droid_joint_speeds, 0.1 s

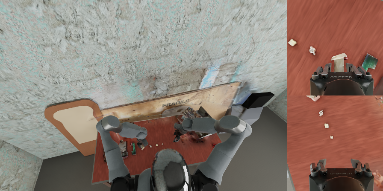R joints -115 -57 48 110 82 -19 -24, 409 -192 136, 6 25 -97, 96 -26 -1, 69. L joints 136 69 -62 -107 -20 8 39, 380 123 43, 0 1 -100, -49 87 0, 41. Camera -94 80 1293, 69 0 -72, -3 -100 -3

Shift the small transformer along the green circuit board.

[-0.01, 0.00, 0.00, -0.01, 0.00, 0.00, 0.01, 0.31, -0.22, -0.08, -0.06, -0.10, -0.07, -0.07, 0.17, 0.59]
